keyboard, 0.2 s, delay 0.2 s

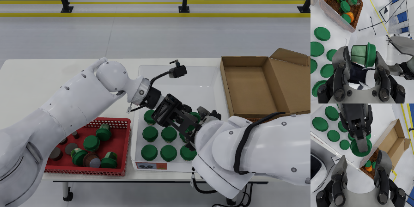R 100 498 281, -5 77 64, 62 -48 62, 68. L 93 534 322, 87 42 -26, 17 -75 -63, 54. Camera 773, -1 82 57, 100 2 0

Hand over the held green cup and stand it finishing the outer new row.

R> f6 w6 x1 L> x10
